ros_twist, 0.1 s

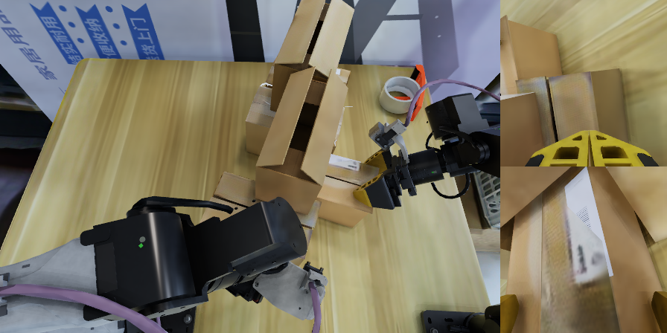R 254 -101 102, -5 83 -56, 74 -34 -57, 94. L 97 71 181, 24 -47 -85, -82 37 -43, 0. Camera 9 98 639, 45 3 -89, 5 -100 -1

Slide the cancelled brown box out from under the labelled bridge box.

right_twist: {linear: {x: 0.000, y: 0.000, z: 0.000}, angular: {x: 0.01, y: 0.02, z: -0.04}}
right_gripper: {position: 0.094}
left_twist: {linear: {x: -0.036, y: -0.220, z: -0.082}, angular: {x: 0.19, y: -0.68, z: 0.30}}
left_gripper: {position: 0.000}
